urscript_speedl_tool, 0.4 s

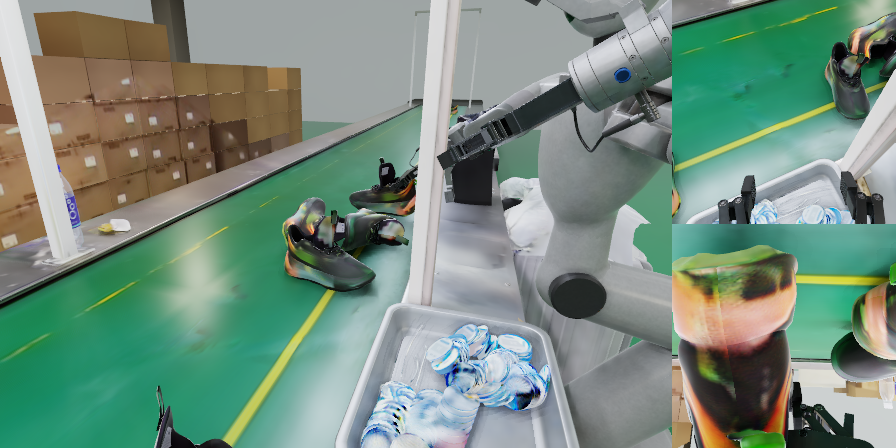R 187 334 1265, -71 64 29, -31 8 -95, 6. L 156 86 490, -63 57 53, 65 0 76, 70. Camera 463, 0 34 94, 100 0 0

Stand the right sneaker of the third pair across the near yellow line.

speedl(in_tool([0.001, -0.001, 0.000, 0.00, 0.00, 0.00]), a=5) # right
rq_move(255) # right
speedl(in_tool([0.000, 0.000, 0.000, 0.00, 0.00, 0.00]), a=5) # left
rq_move(0) # left
